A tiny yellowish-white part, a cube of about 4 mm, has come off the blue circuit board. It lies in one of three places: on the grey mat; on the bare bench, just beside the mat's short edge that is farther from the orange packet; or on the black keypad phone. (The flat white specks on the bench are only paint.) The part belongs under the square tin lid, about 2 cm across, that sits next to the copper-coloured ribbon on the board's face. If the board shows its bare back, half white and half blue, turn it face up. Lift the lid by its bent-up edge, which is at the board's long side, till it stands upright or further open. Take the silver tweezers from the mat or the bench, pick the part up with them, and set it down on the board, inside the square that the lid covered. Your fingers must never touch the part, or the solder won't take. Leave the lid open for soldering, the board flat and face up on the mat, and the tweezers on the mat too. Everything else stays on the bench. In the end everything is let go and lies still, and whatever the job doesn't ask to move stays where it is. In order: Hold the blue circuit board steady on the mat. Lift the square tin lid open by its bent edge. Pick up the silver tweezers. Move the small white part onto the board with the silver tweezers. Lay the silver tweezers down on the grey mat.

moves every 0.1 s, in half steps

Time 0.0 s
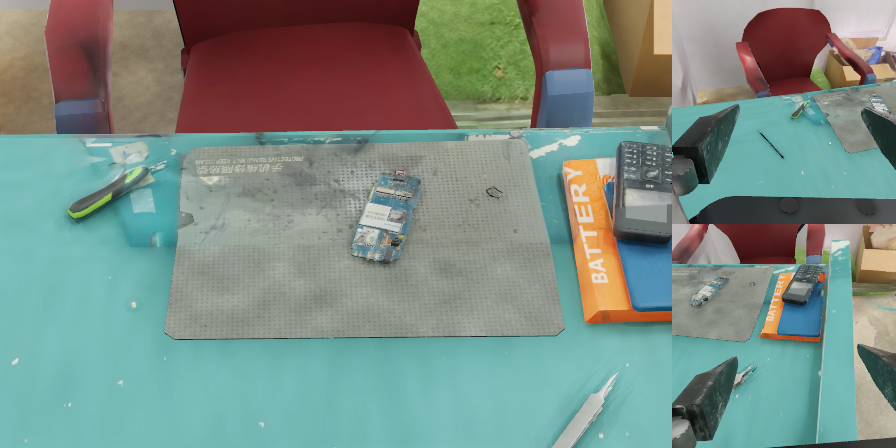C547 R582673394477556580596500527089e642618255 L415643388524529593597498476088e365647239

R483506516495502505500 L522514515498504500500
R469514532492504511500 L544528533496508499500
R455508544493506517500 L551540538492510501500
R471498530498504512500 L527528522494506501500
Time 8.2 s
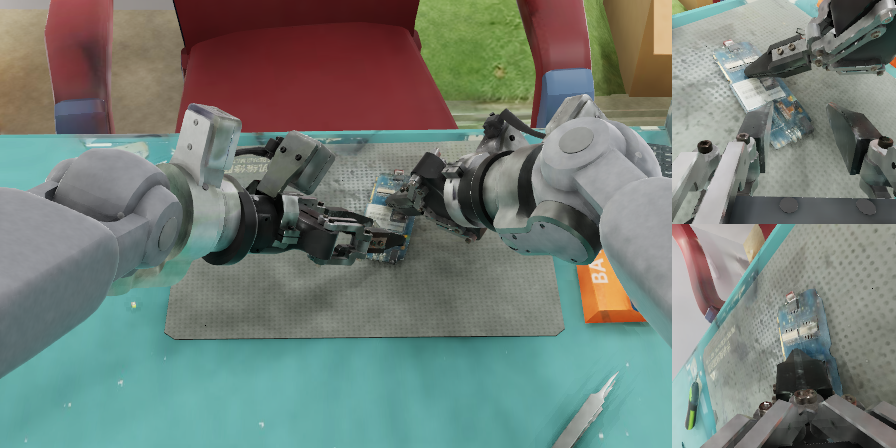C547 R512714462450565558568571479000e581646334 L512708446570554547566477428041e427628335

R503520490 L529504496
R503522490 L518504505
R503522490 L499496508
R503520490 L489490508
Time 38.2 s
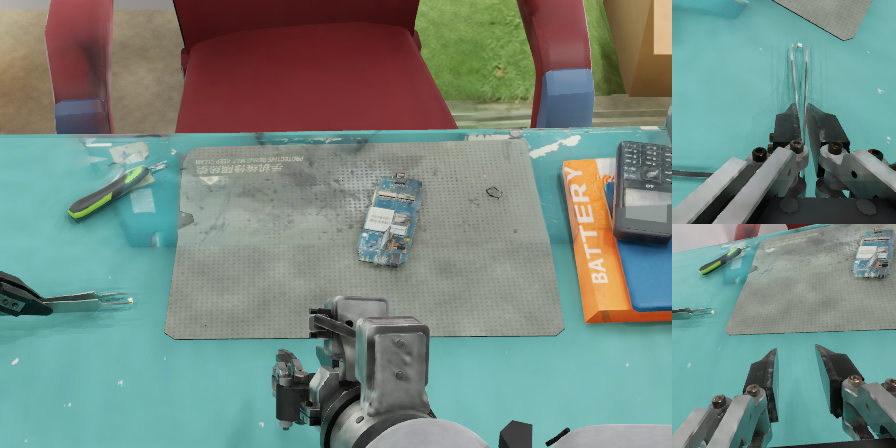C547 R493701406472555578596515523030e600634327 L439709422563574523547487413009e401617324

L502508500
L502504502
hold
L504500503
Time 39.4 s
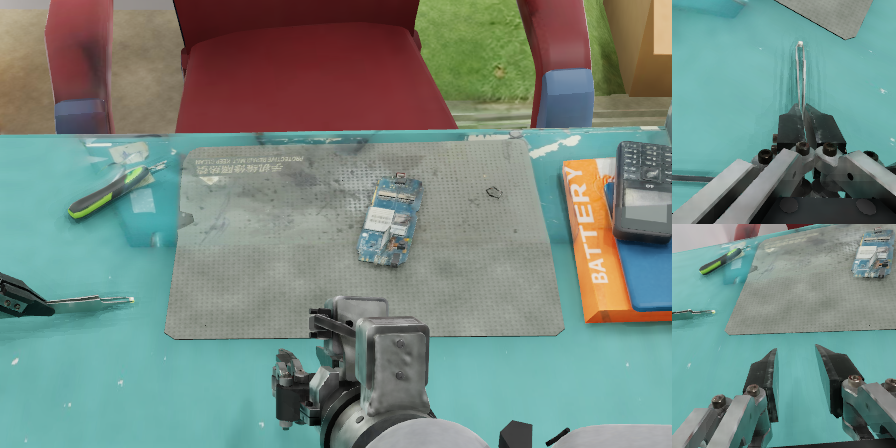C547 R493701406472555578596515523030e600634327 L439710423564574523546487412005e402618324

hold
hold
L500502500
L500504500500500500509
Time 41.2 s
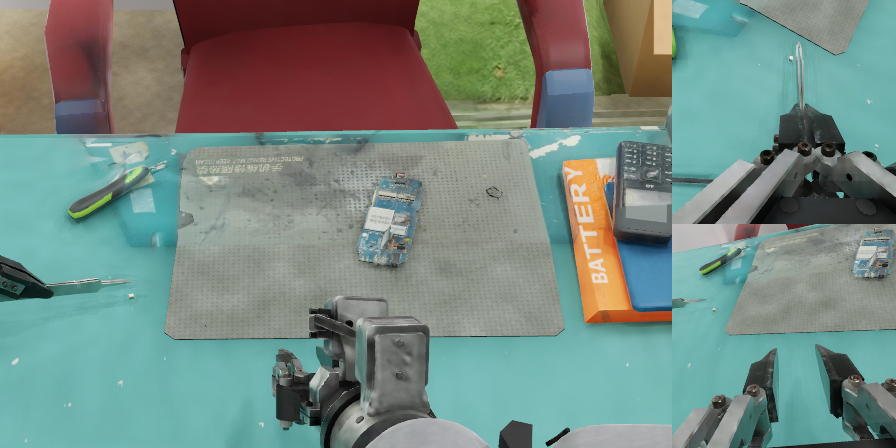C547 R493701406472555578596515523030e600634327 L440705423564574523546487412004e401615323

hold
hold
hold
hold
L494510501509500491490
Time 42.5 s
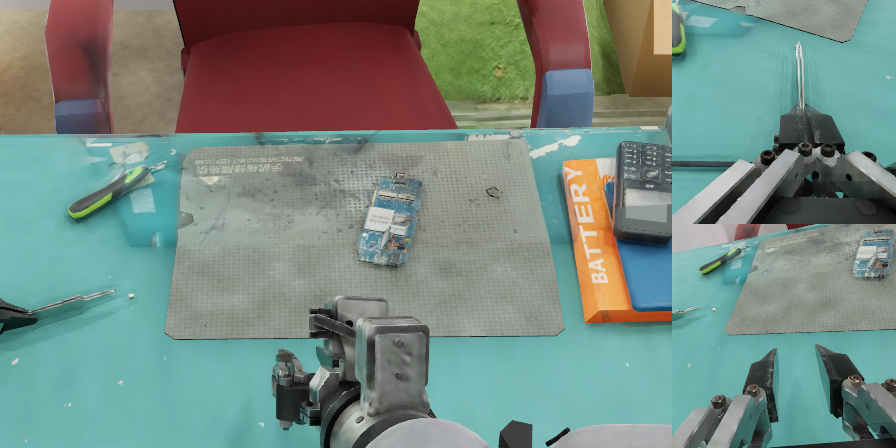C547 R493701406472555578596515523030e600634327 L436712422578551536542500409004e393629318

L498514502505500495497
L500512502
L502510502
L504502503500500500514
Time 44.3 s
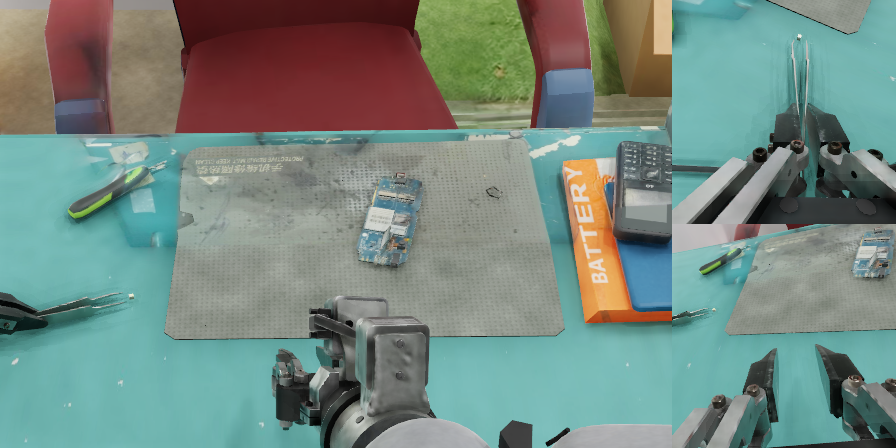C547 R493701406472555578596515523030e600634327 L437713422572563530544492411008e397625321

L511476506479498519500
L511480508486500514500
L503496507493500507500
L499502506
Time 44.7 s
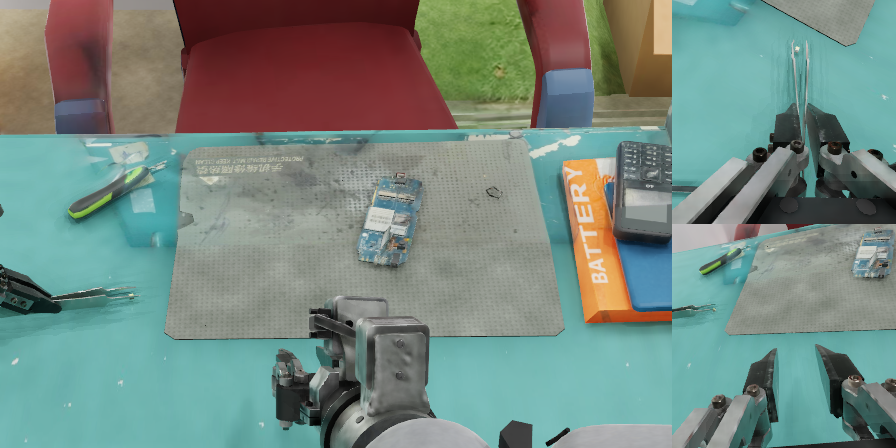C547 R493701406472555578596515523030e600634327 L440710424565573523546487412008e403620325

L496506501
hold
L498496502
L498496500
hold
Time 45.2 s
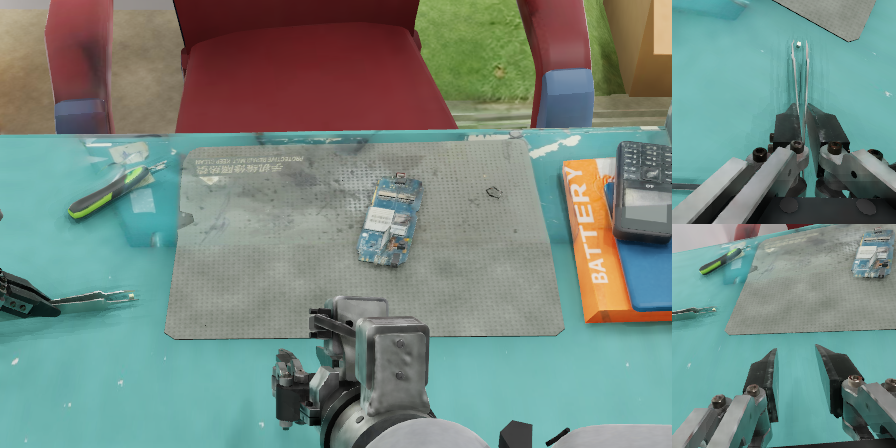C547 R493701406472555578596515523030e600634327 L440711424565573523546487412008e403620325

hold
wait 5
L498502500500500502500
hold
L498502502499500504500
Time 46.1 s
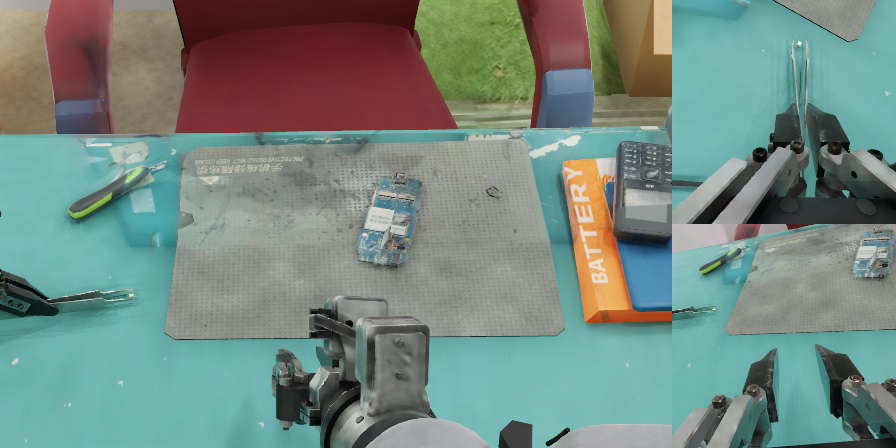C547 R493701406472555578596515523030e600634327 L439711423564573523546487412008e403620325

hold
L500502502497500504500
hold
hold
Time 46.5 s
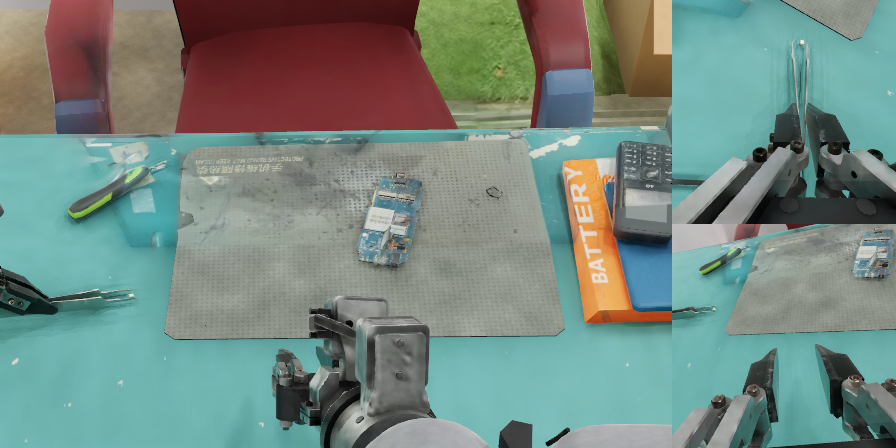C547 R493701406472555578596515523030e600634327 L439711424563574522547487412008e404620325

L498504498
L500504498
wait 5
L500502498
L500502498500500502495
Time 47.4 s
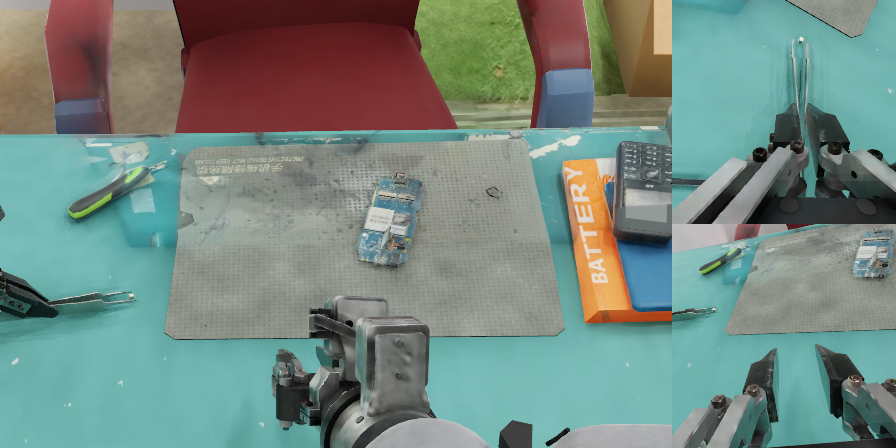C547 R493701406472555578596515523030e600634327 L439712423562575522546487412007e404620325

L498502500500500502495
L498498502502500500495
hold
hold
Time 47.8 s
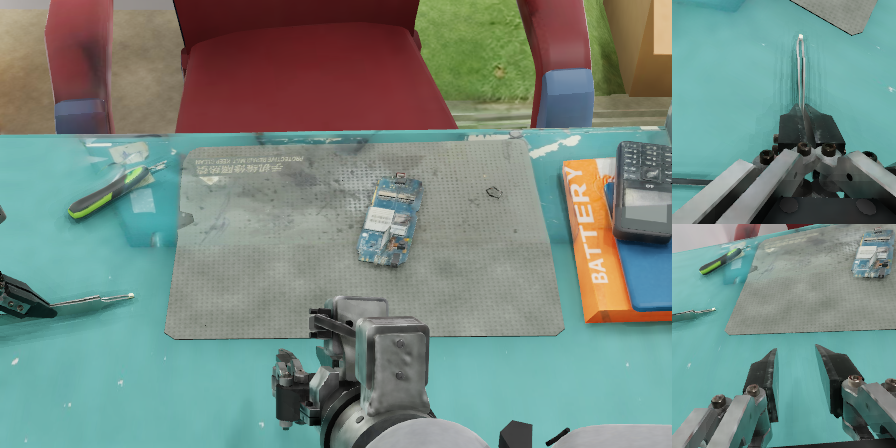C547 R493701406472555578596515523030e600634327 L439712423562575522546487412004e404619325

hold
L500500502500500500509
hold
hold
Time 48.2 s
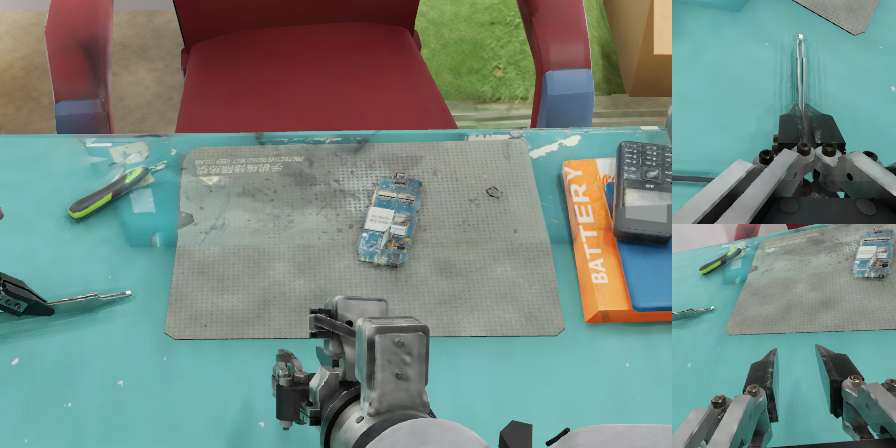C547 R493701406472555578596515523030e600634327 L439712424562575522547487412005e404620325

hold
hold
hold
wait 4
L500484500
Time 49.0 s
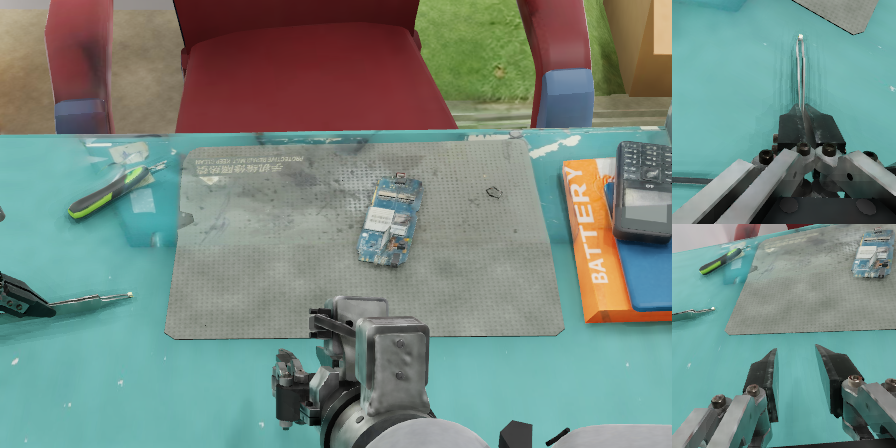C547 R493701406472555578596515523030e600634327 L439712424562575522546487412005e404619325

L500470500
L514452504
L527448508502498500500
L550468516506498499500
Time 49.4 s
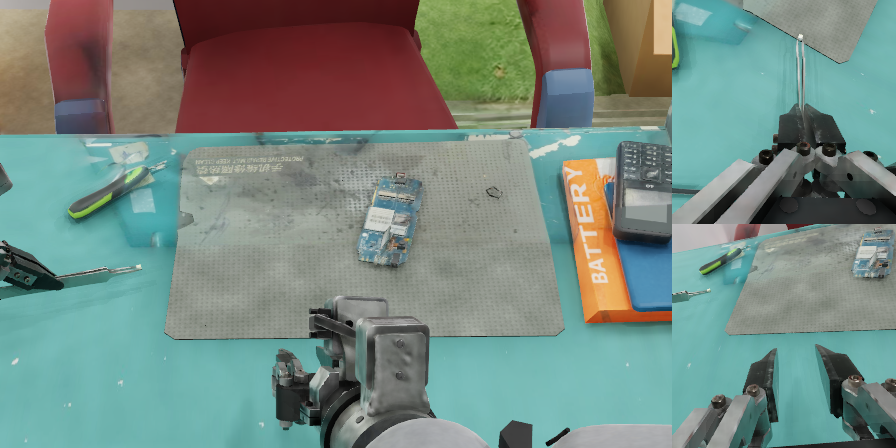C547 R493701406472555578596515523030e600634327 L443703425562575524547488413005e404614325

L566490516507498497500
L565502510505500497500
L565500512505500497500
L568500518507498497500
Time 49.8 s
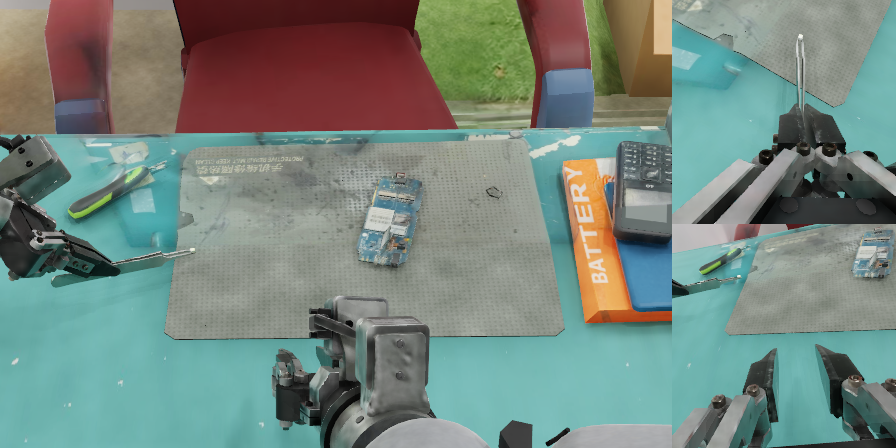C547 R493701406472555578596515523030e600634327 L455703429563573528548491413005e406612325

L564500516507498497500
L565500514507498497500
L566500516507498497500
L565500514
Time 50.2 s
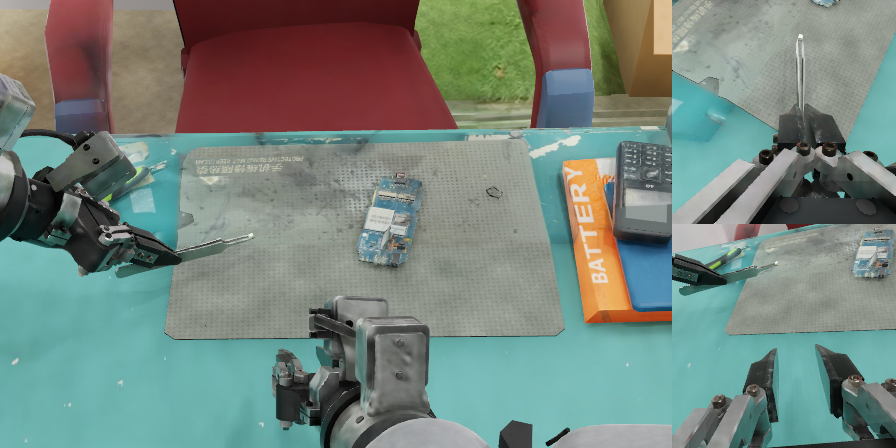C547 R493701406472555578596515523030e600634327 L469703432564570532550494413005e409612327

L565502514506500499500
L562502519508496499500
L561500513505498497500
L565502514505500497500
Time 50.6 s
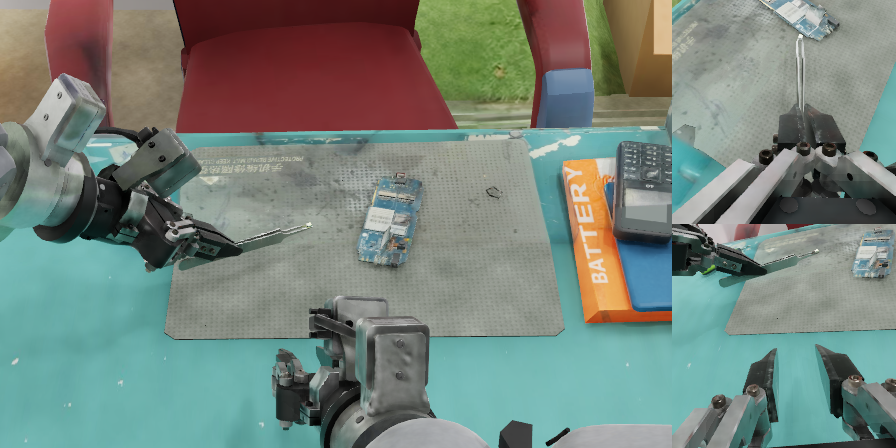C547 R493701406472555578596515523030e600634327 L481704436564568536551497414005e414613330

L556504516507498497500
L553500514507498497500
L537500510
L525510506
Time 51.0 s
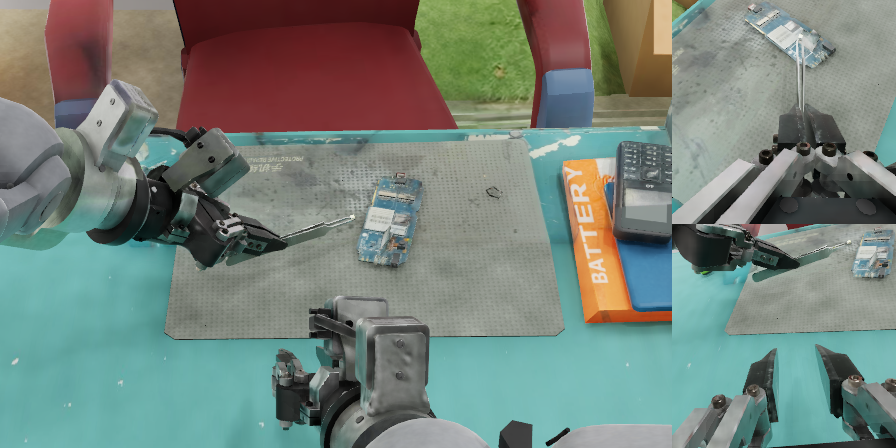C547 R493701406472555578596515523030e600634327 L490704438565566538551499414005e418614331

L515518506
L511520506
L511514506e498520502
L509510505502498498500e496518499
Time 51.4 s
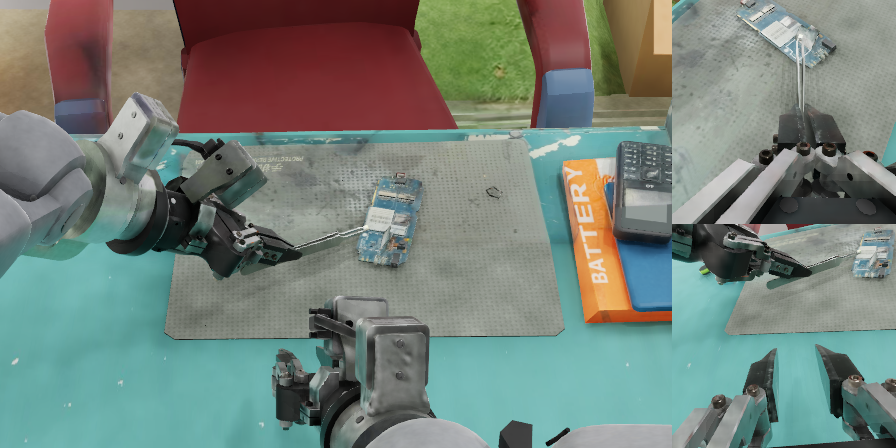C547 R493701406472555578596515523030e600634327 L493708439565566538551500414005e420618333

L507508505
L506512503
L507512505
L507508505
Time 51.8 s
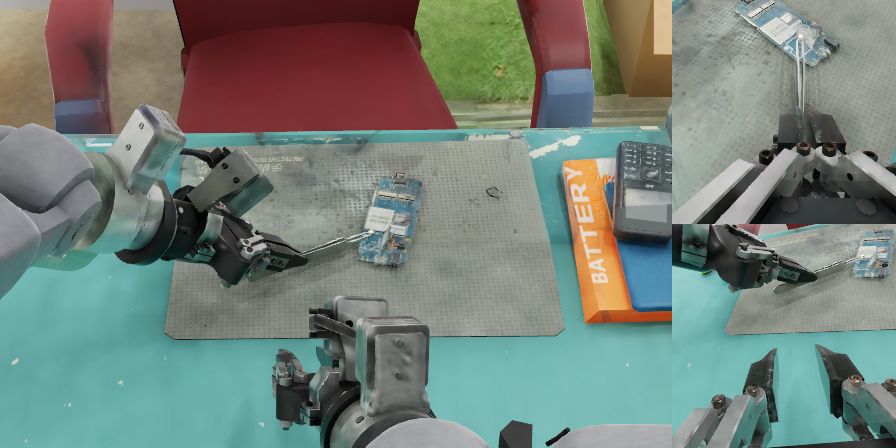C547 R493701406472555578596515523030e600634327 L494711439565566539552499415005e421620333

L503502505
hold
hold
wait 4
L500504498
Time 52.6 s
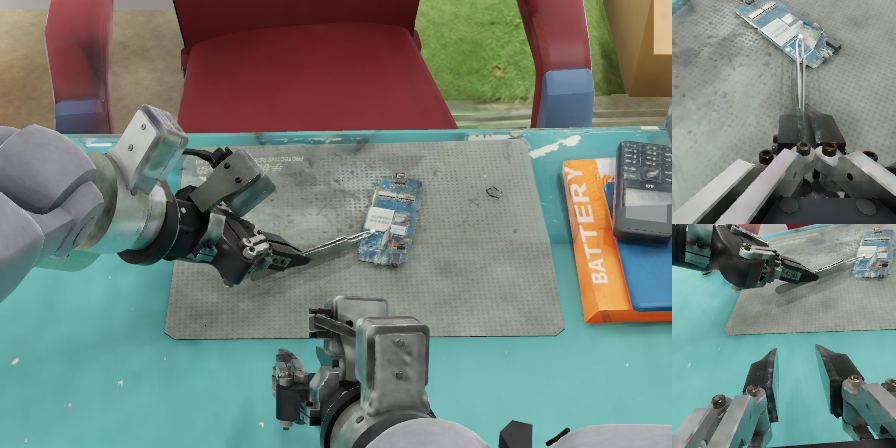C547 R493701406472555578596515523030e600634327 L495711439565565539552500415005e421620333

L498510498
L499514496
L499512496
L498510500
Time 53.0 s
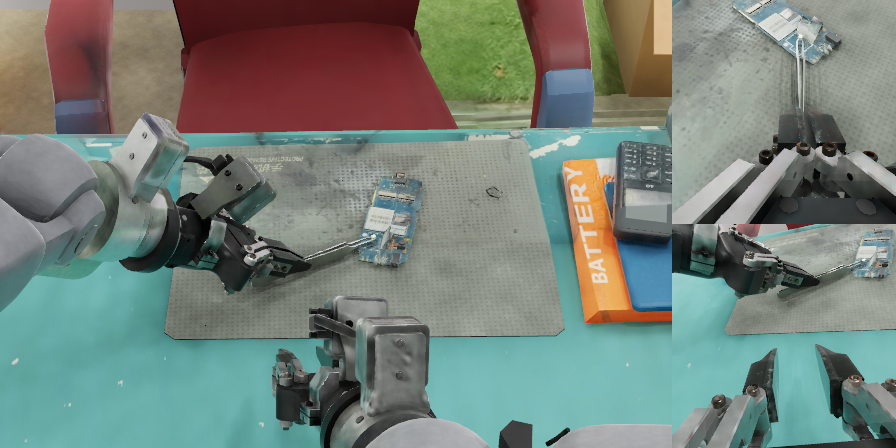C547 R493701406472555578596515523030e600634327 L495713439565565539552499415005e421622333

L498510500
L498508500
L498504500
hold
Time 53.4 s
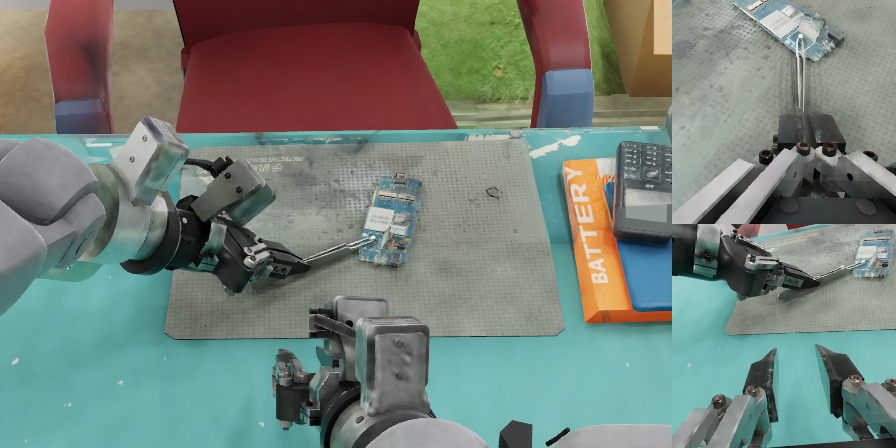C547 R493701406472555578596515523030e600634327 L495713439565565540552500415005e421622333

L498502498
L498502498
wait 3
L498500498499500504500
L500498498497500508500
L500496500495500509500
L502494502495500507500
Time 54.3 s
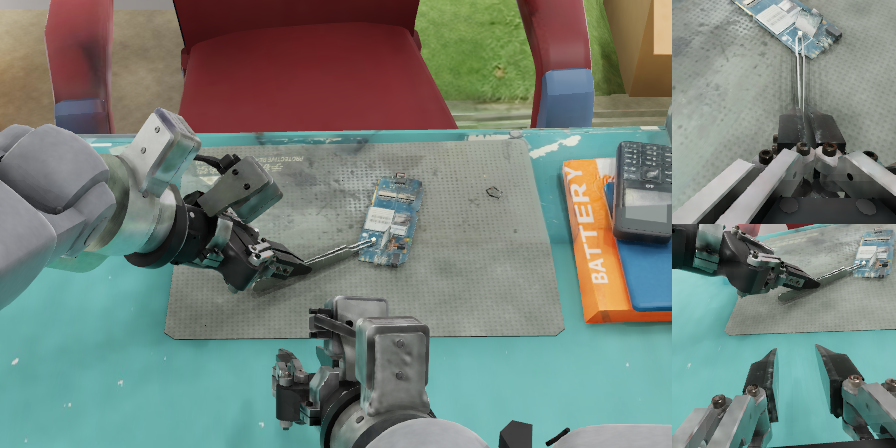C547 R493701406472555578596515523030e600634327 L495713439562569537552500415005e423620334

L497494504
L497496504
hold
hold
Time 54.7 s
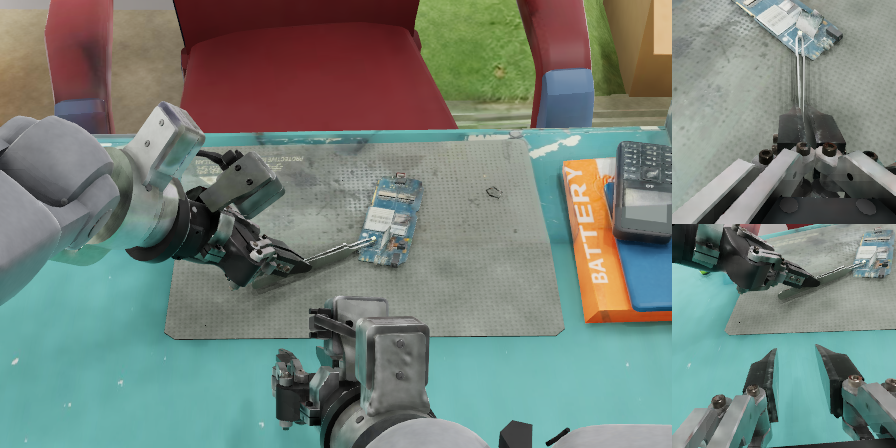C547 R493701406472555578596515523030e600634327 L495713439561570537552500415005e424620334

L498498502500500502514
hold
hold
L500500500500500500494
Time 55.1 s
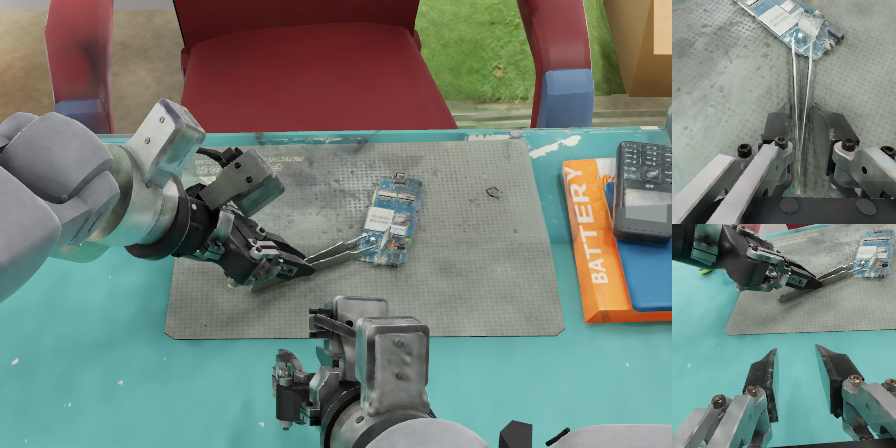C547 R493701406472555578596515523030e600634327 L495713439561570537552500415017e424620334

L500502500500500500491
L500502500500500500493
hold
hold
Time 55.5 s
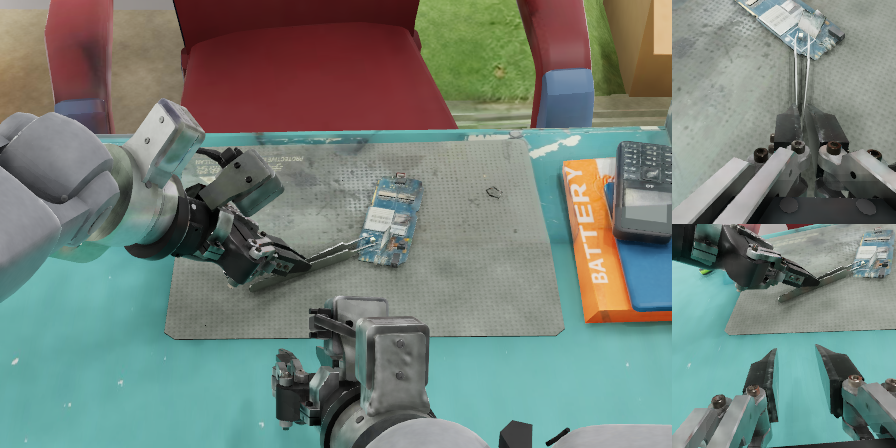C547 R493701406472555578596515523030e600634327 L494713439561570537552500415008e424620334

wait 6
L500492500
L500482502
L488472498502500498500
L476468496503500496500
L461484492505500493500
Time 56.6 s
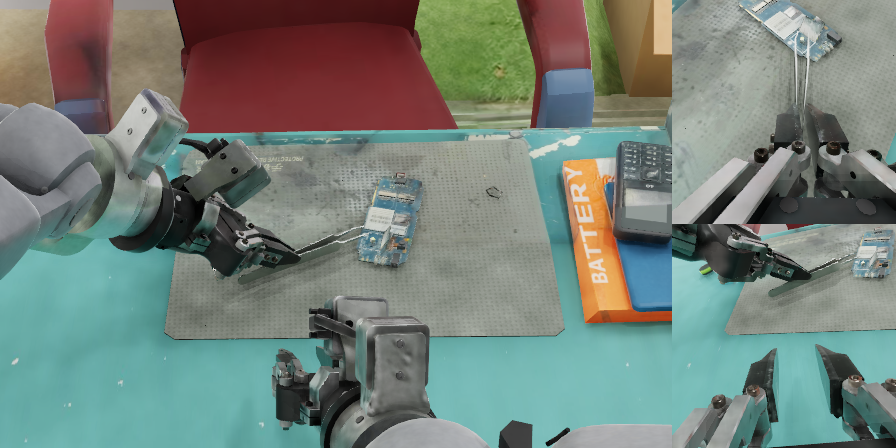C547 R493701406472555578596515523030e600634327 L491709439562569538552500415008e420617333

L460496486505500491500
L458504482503498492500
L472502488
L483508491503500496500
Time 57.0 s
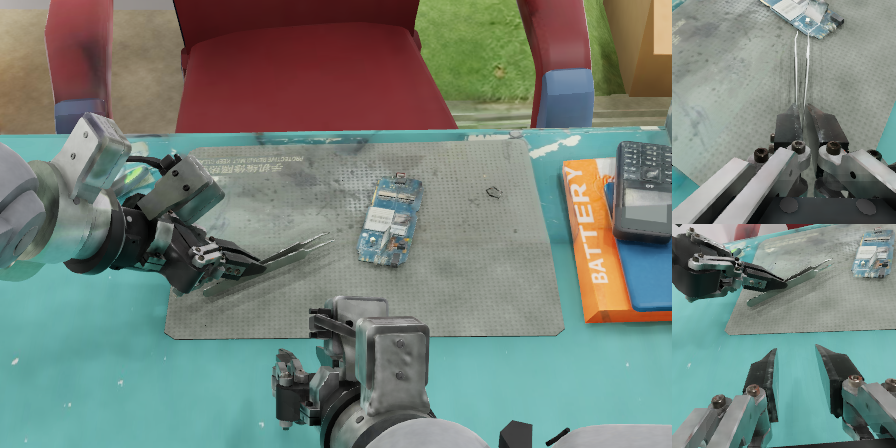C547 R493701406472555578596515523030e600634327 L484709436565565540552500415008e413618330

L490510497e485516494
L488516496
L494510499501500496500
L496504501
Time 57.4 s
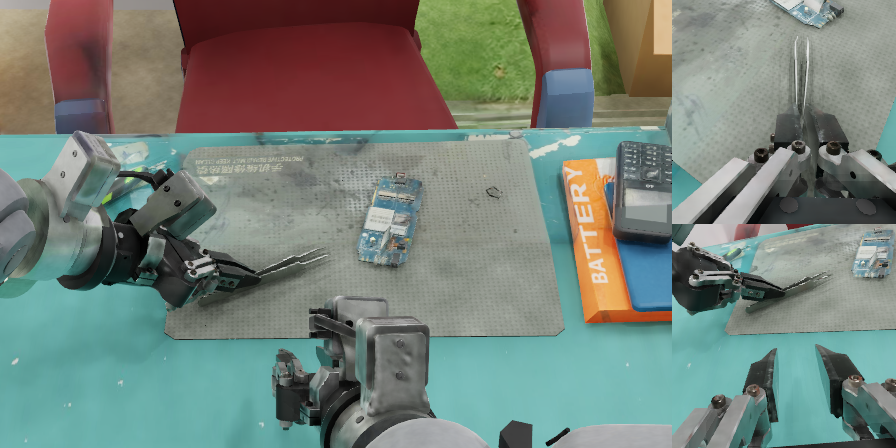C547 R493701406472555578596515523030e600634327 L483712435566564540552500414008e411620329

L493506503
L497508504
L498512502
L500508500
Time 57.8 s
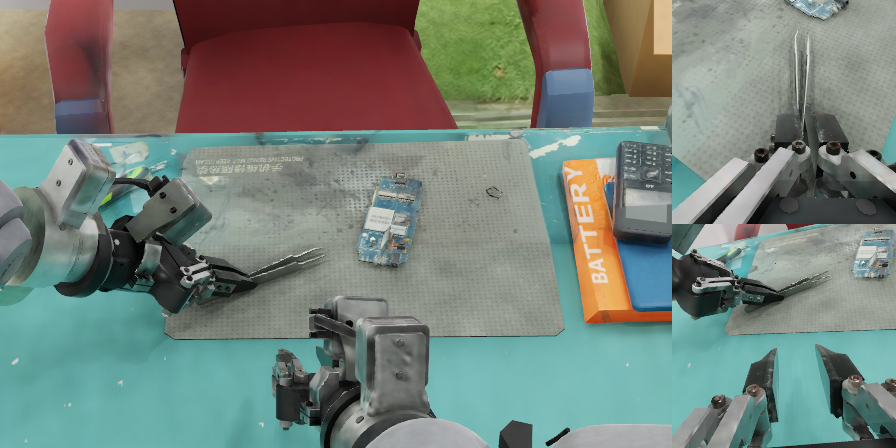C547 R493701406472555578596515523030e600634327 L482714435566563540552500415007e411622329

hold
hold
hold
L500502500500500500517
L500502500500500500517
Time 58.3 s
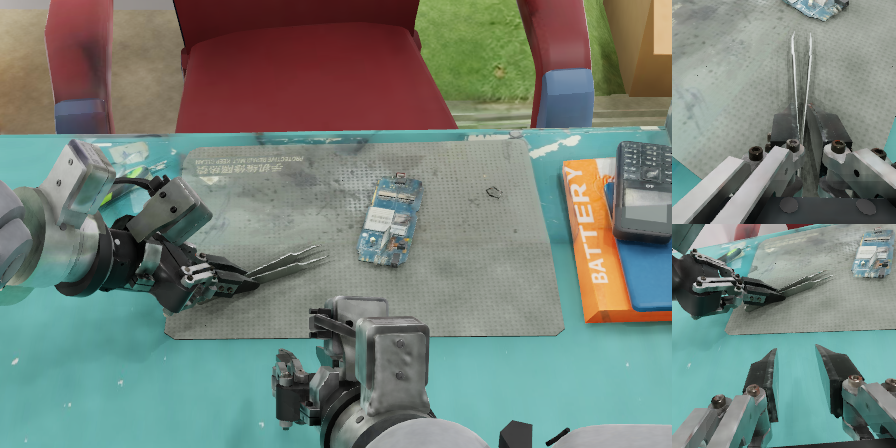C547 R493701406472555578596515523030e600634327 L483714435566563540552500415011e411622329

L500502500500500500513
L498502498
L496504497
L498504498
hold
L494466497
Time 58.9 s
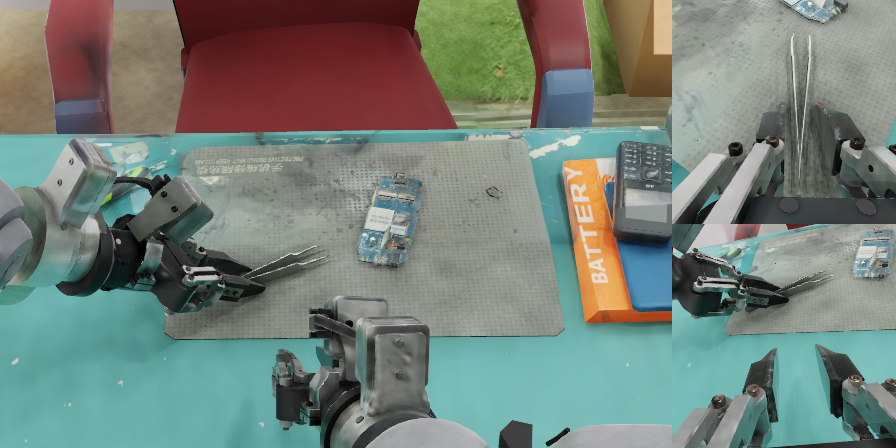C547 R493701406472555578596515523030e600634327 L483714435566563540552500414023e411621329

L491430495
L484400496
L481398491
L491438493
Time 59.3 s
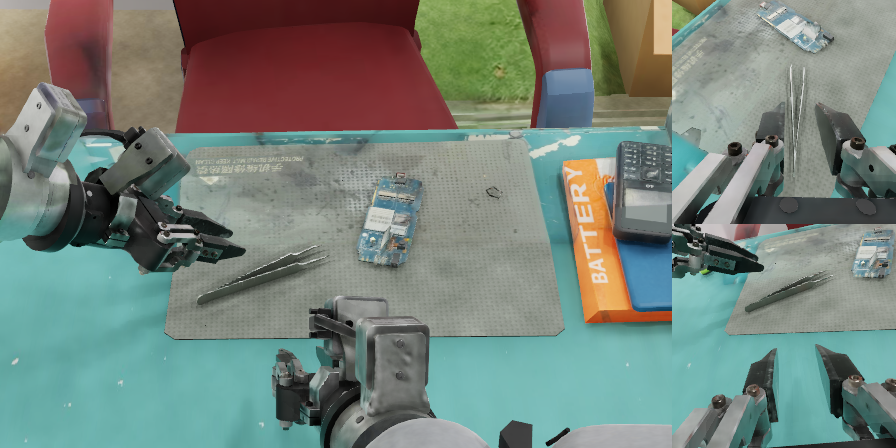C547 R493701406472555578596515523030e600634327 L479699434566563540552500415024e406612325

L501476496
L505498495
L502496500
L500494502
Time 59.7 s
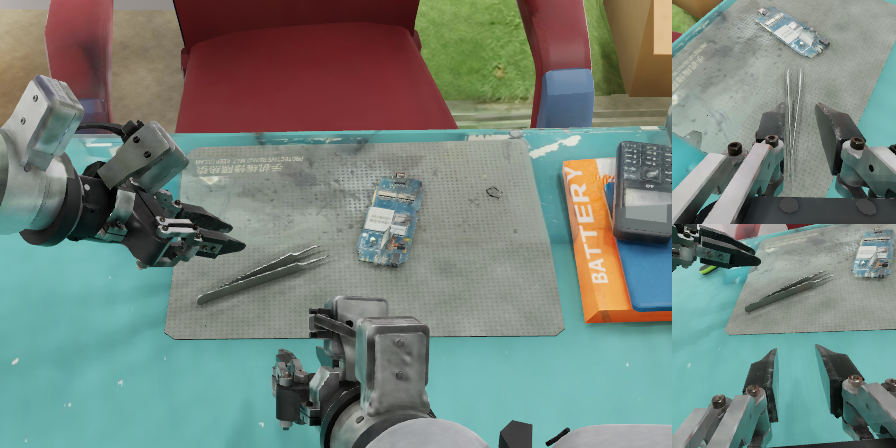C547 R493701406472555578596515523030e600634327 L479697433566563540552500414024e405610325

L498494502
L500496502
hold
hold
hold
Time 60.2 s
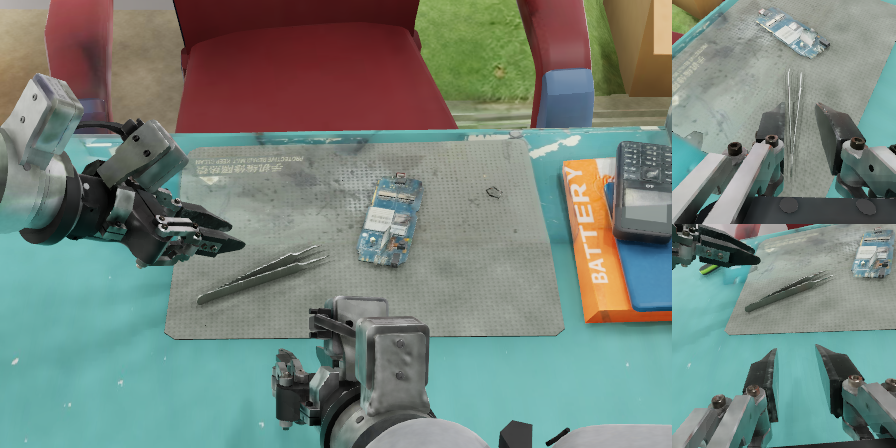C547 R493701406472555578596515523030e600634327 L479697433566563540552500414024e405610325

hold
hold
hold
hold
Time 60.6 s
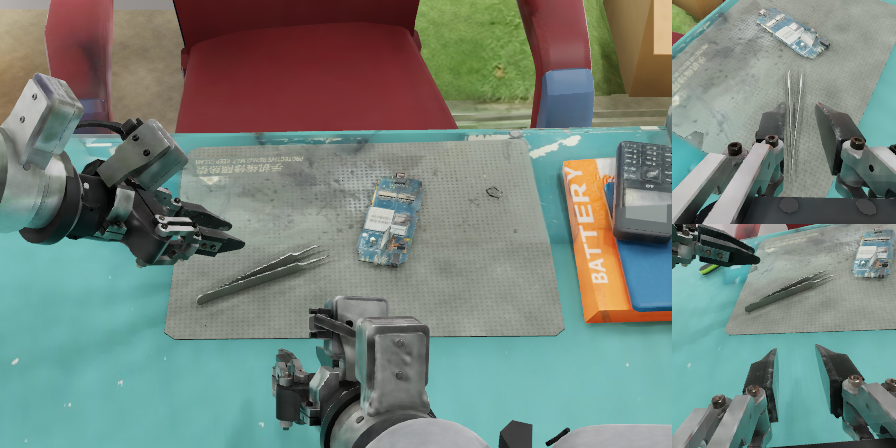C547 R493701406472555578596515523030e600634327 L479697433566563540552500415024e405610325

hold
hold
hold
hold
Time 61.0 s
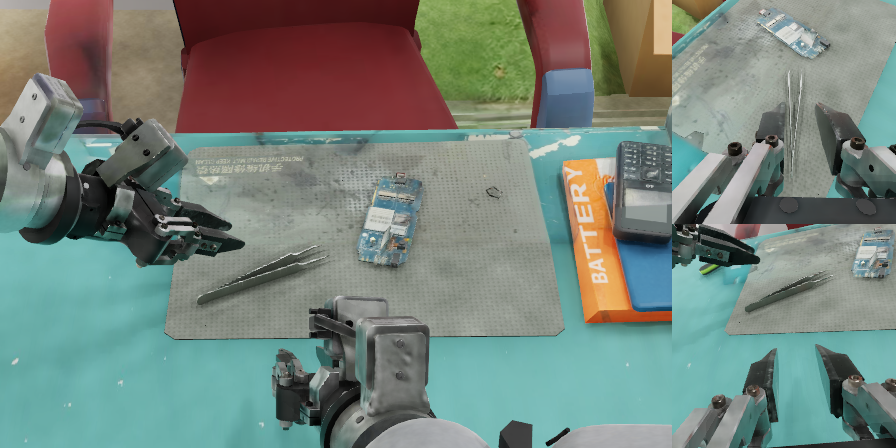C547 R493701406472555578596515523030e600634327 L479697433566563540552500415024e405610325

done
